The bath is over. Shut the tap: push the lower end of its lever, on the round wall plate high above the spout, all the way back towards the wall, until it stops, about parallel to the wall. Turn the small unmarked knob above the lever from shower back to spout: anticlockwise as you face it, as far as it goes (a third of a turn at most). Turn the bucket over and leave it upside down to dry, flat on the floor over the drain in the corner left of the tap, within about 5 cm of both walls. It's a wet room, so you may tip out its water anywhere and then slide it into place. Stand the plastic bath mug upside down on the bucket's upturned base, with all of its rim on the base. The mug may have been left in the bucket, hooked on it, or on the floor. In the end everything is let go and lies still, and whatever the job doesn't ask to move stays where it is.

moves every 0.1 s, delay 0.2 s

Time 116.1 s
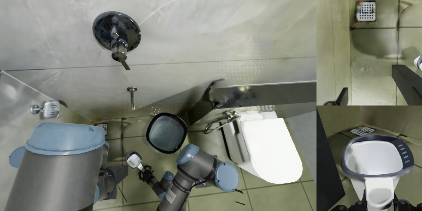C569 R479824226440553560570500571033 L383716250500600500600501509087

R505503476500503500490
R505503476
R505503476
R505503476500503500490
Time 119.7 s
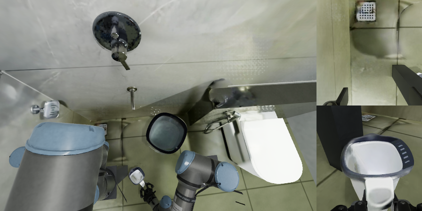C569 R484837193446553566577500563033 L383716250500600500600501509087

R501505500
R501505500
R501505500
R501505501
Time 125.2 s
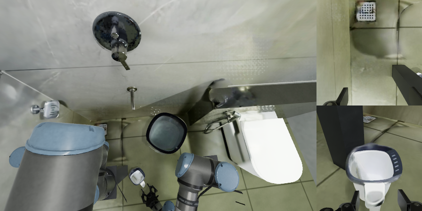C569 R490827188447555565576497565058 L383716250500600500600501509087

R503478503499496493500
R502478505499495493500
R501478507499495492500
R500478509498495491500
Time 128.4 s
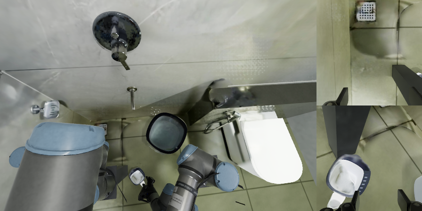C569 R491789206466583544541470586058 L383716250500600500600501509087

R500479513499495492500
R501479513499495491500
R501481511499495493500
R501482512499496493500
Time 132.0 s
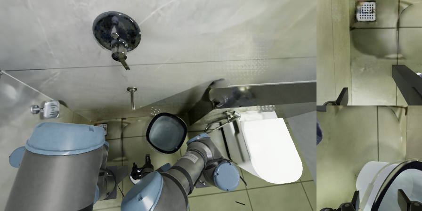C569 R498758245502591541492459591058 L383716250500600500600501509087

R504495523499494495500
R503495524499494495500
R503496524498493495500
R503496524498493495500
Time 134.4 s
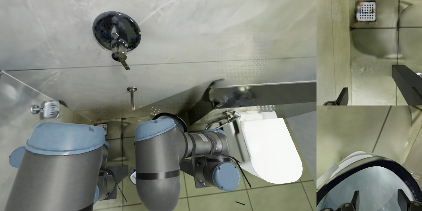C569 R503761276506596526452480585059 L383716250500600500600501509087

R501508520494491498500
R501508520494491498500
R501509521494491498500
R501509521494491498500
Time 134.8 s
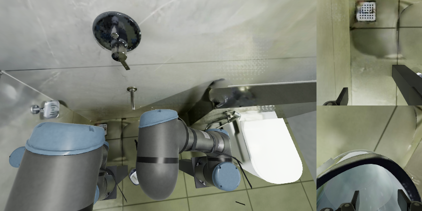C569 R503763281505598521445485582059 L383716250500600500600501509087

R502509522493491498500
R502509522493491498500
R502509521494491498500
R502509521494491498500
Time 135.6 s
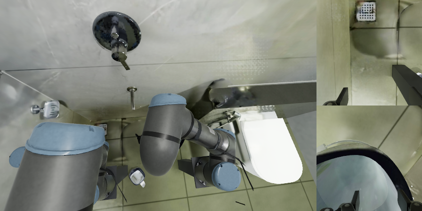C569 R504768291506599512433495574059 L383716250500600500600501509087

R502509521494492498500
R502509521494491498500
R502509521494491498500
R502509521494491498500
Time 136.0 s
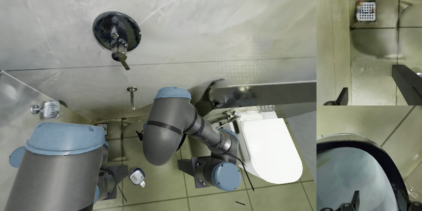C569 R505770296507599507428500569059 L383716250500600500600501509087

R501508520494491498500
R501508519494492498500
R501507518495492498500
R501507516495494498500
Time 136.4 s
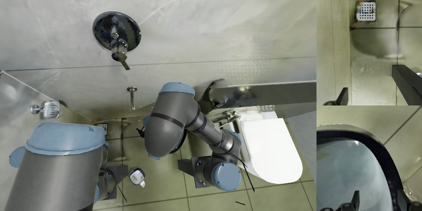C569 R505772301508600503423505563059 L383716250500600500600501509087

R502506515496494498500
R502506513496495499500
R501505512496495499500
R501505511497495499500
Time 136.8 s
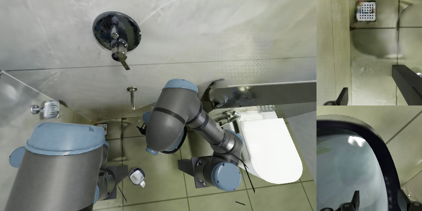C569 R505773305510599499420508559059 L383716250500600500600501509087

R501504510497496499500
R501504509497496499500
R501503508497497499500
R501503508498497499500
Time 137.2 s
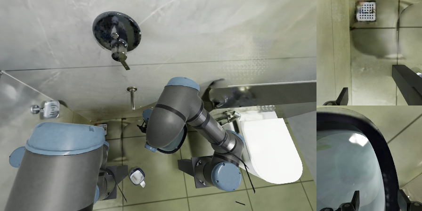C569 R506775308511599497417511555059 L383716250500600500600501509087

R501503507498497499500
R500503506498497500500
R500502506498497500500
R500502505
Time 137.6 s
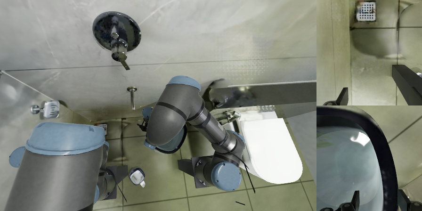C569 R506775309512599495416512553059 L383716250500600500600501509087

R500502505
R501502504499498499500
R501502504
R501502504
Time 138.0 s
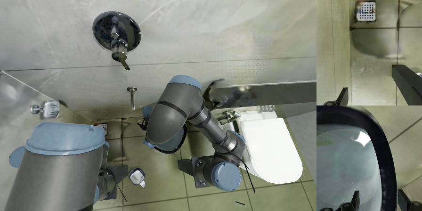C569 R506776311512599494415513551059 L383716250500600500600501509087

R501502504499499500500
R500502504499499500500
R500502504499498500500
R500501504
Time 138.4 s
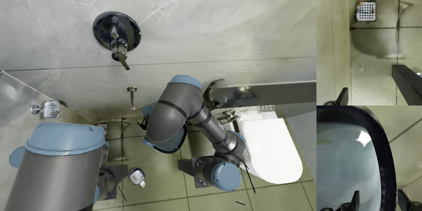C569 R506776311512599494415514550059 L383716250500600500600501509087

R500501504498498499500
R501501503
R500501502
hold
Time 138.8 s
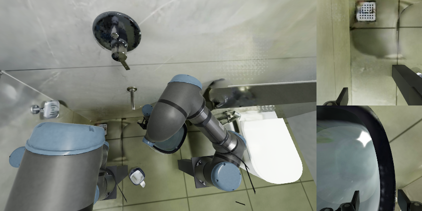C569 R506776312513599493414514549059 L383716250500600500600501509087

hold
hold
hold
hold
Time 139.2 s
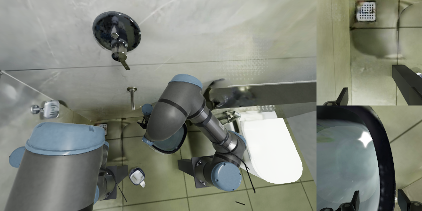C569 R506777313513599492414515548059 L383716250500600500600501509087

R500506501
R499512502
R498517503
R496521503
R496522503
R496522503
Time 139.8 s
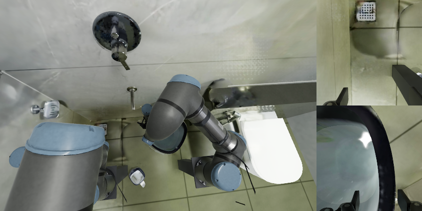C569 R506780313513599492414516548059 L383716250500600500600501509087

R496521503
R498519502
R499518501
R500516500
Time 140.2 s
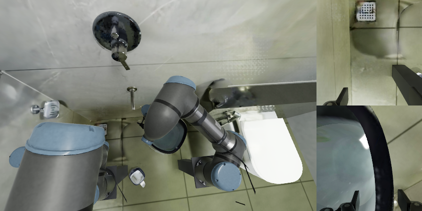C569 R505785314513599492414516548059 L383716250500600500600501509087

R501515500
R501514499
R501512499
R501511499
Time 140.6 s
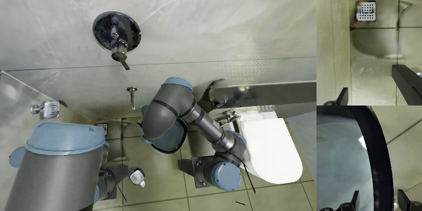C569 R505789314513599492414516548059 L383716250500600500600501509087

R501510500
R500507500
R500506500
R500506500
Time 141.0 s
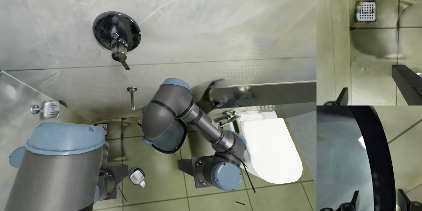C569 R505791314513599492414516548059 L383716250500600500600501509087

R501506500
R501506500
R501506500
R501505500
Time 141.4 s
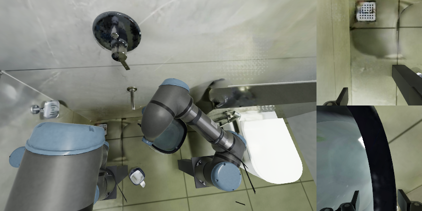C569 R506793313513599492414516548059 L383716250500600500600501509087

R500505500
R500504500
R500504500
R500504500
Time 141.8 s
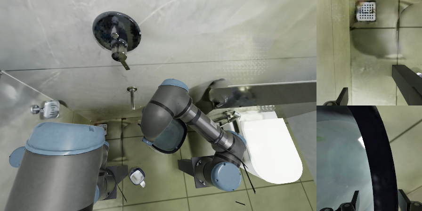C569 R506794313513599492414516548059 L383716250500600500600501509087

R500504500
R500504500
R500504500
R500504500
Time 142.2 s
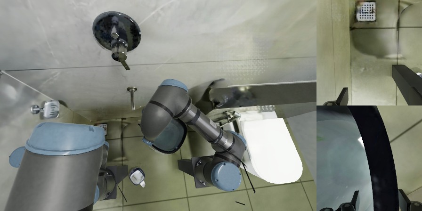C569 R506795313513599492414516548059 L383716250500600500600501509087

R500504499
R500503500
R500502500
hold
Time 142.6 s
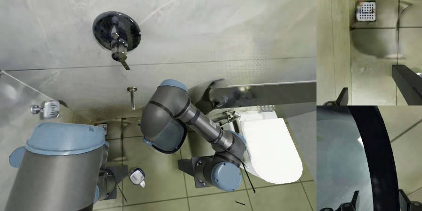C569 R506796313513599492414516548059 L383716250500600500600501509087

hold
hold
R500500500500500501460
R500500500500500501460
R500500500500500501460
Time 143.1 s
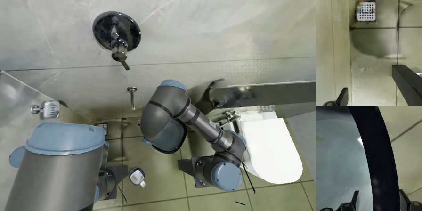C569 R506796313513599492414515548059 L383716250500600500600501509087

hold
R501500499500500500460
R501500499500500500470
R501500499500500500482
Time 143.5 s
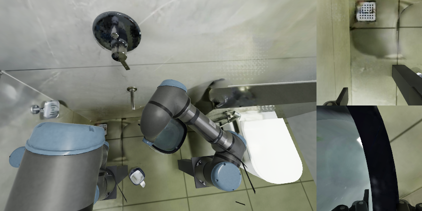C569 R506797313512599492414515548018 L383716250500600500600501509087

R501500499500500500481
R500500500500500500486
R500500500500500500486
R500500500500500500486
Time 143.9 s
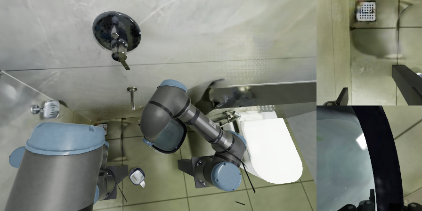C569 R506797313512599492414514548015 L383716250500600500600501509087

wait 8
R502494501501502501490
R503489502502504503490
R504483503503506504490
R504478505504508505490
R504476505504508506490
R505475506504509506490
R504480505503507505490
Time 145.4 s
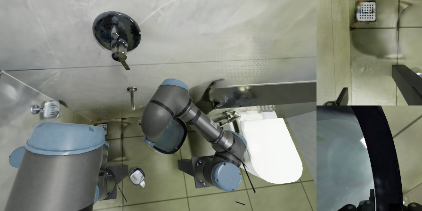C569 R507793314509599494416511553015 L383716250500600500600501509087

R504480504503507505490
R504479504504507505490
R504478503504508506490
R505476504505509506490
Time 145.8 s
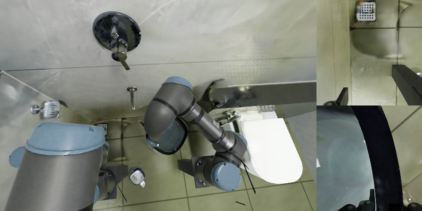C569 R509788315505600497419506558015 L383716250500600500600501509087

R505475504505509506490
R505477504505508506490
R505476503505509506490
R506476503505509506490
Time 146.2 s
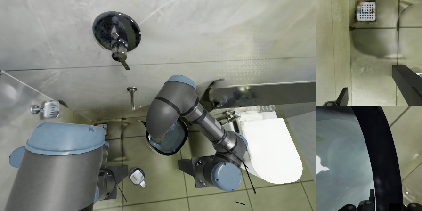C569 R510783315500600500423500564015 L383716250500600500600501509087

R506476503505510506490
R506475502506510506490
R507475502506510506490
R505479502505508505490
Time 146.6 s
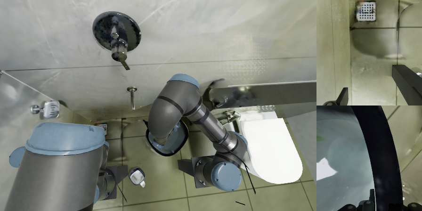C569 R512778316495600504429493570015 L383716250500600500600501509087

R505479501506509506490
R505479500506509506490
R506477498507510506490
R506476498508511507490
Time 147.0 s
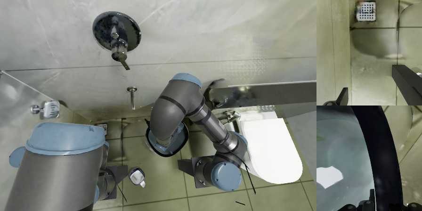C569 R513773316491599510434487574015 L383716250500600500600501509087

R505480498507510505490
R505479497507510506490
R505479496508511506490
R506478495508512506490
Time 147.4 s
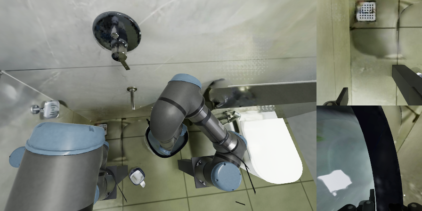C569 R515768315488598516442480579015 L383716250500600500600501509087

R506478495509512506490
R506477493509513506490
R506477492510514506490
R506478491510514506490
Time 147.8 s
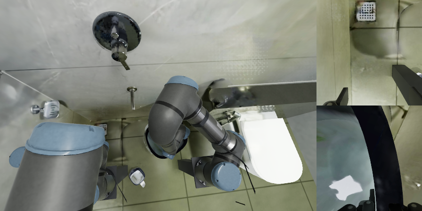C569 R516763314485596524451471582015 L383716250500600500600501509087

R506480491510513505490
R504481490510513505490
R504481488511514505490
R503481487512515505490
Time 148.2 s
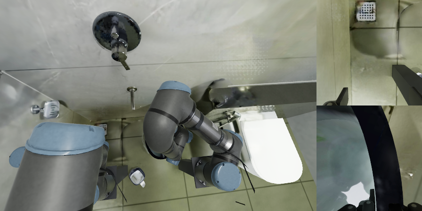C569 R518758312485593534462463585015 L383716250500600500600501509087

R502484489510513504490
R501484488511513504490
R500485486511514504490
R499484484512515503490
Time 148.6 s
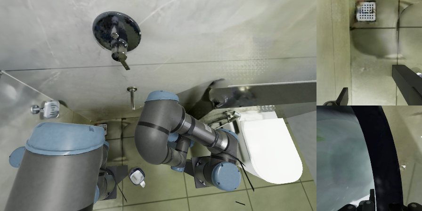C569 R518754309486589544473454585015 L383716250500600500600501509087

R499487487510512503490
R498488486511512502490
R498488485512513502490
R497488484513514502490
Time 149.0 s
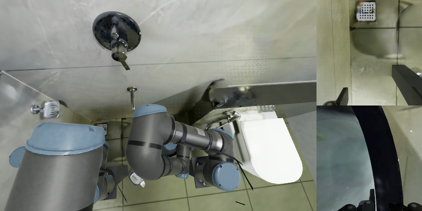C569 R518751305490584553484446583015 L383716250500600500600501509087

R497490486511512502490
R494490486511512502490
R492491485511512502490
R491491483512514501490
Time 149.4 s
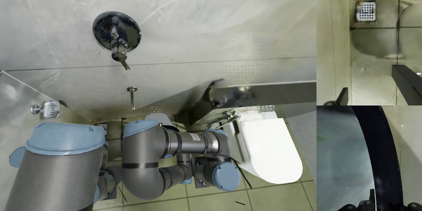C569 R518749301495579562493438578015 L383716250500600500600501509087

R491493485511512501490
R491496484512510501490
R492499483513508501490
R493502481514506500490
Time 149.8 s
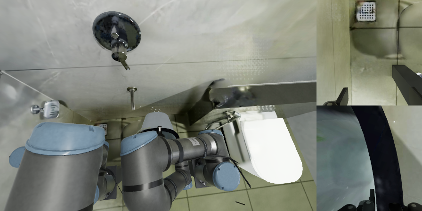C569 R516747298502573569502431573015 L383716250500600500600501509087

R493503481515505500490
R494506481515503500490
R494508481515502500490
R496511482515501500490
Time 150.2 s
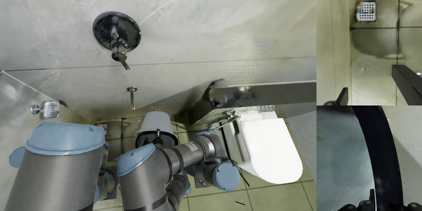C569 R515748293506564576505424564015 L383716250500600500600501509087

R497512482515500499490
R497513483514500499490
R497514485513499499490
R498516486512499500490
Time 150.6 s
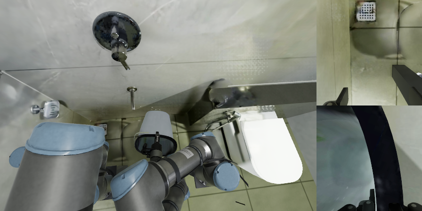C569 R514751289507555583505416554015 L383716250500600500600501509087

R498518487511499500490
R499519488510499500490
R499520488510498500490
R499520489510498499490
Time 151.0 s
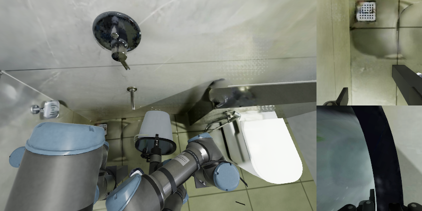C569 R513755285507546588504411546015 L383716250500600500600501509087

R499520489510498499490
R499516491508499499490
R499515490508499499490
R500515489509498500490
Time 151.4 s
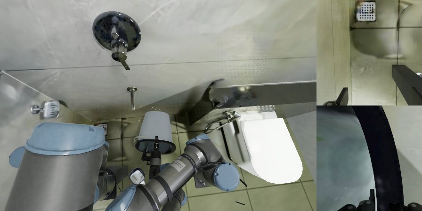C569 R513760283506539592503408539015 L383716250500600500600501509087

R500516488510498500490
R501517487511497500490
R501518486512497500490
R501516487511498499490
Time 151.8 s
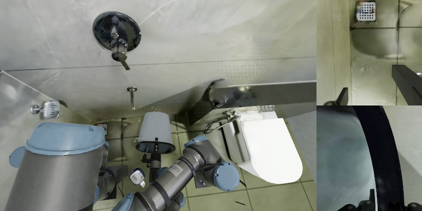C569 R513764280505532595502405532015 L383716250500600500600501509087

R502514486512498499490
R502513485513497499490
R502512483515497500490
R503512482516496500490
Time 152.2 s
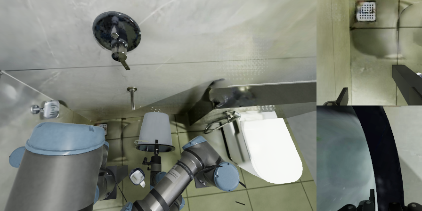C569 R513768277504523597501403523015 L383716250500600500600501509087

R502509485513497500490
R503510486513497500490
R503511486513497500490
R504512485514497500490
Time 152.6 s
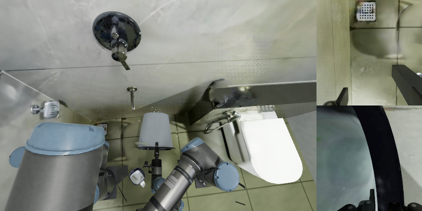C569 R514771273501511599501401511015 L383716250500600500600501509087

R504513484515497500490
R503510487513497500490
R503512488513497500490
R503513489513497500490
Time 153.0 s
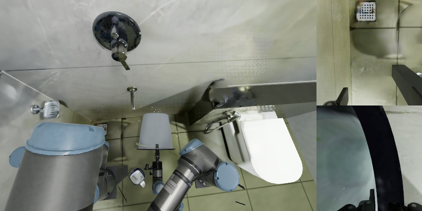C569 R515774269499500600500400500015 L383716250500600500600501509087

R504516489514497500490
R505517489514497501490
R504515490513497501490
R504516492513497501490
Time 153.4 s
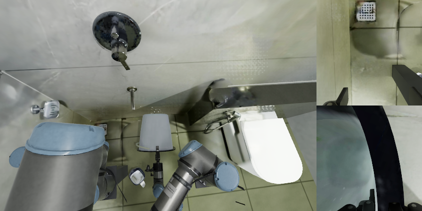C569 R515777266496489599501401489015 L383716250500600500600501509087

R504517493513498501490
R504519494513498501490
R504520494514498501490
R504520495513497501490
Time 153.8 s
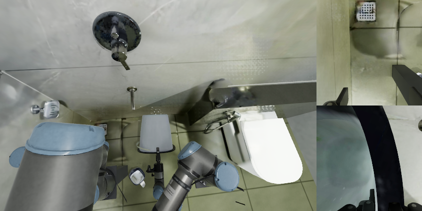C569 R516782264494479597502402479015 L383716250500600500600501509087

R504521496514498501490
R503521496514498501490
R502521497514499501490
R501520497513499501490
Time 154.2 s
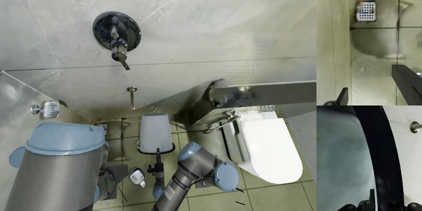C569 R517787263493468594503405468015 L383716250500600500600501509087

R501518498512500501490
R501516499511500500490
R501515499510500500490
R501513499508500500490
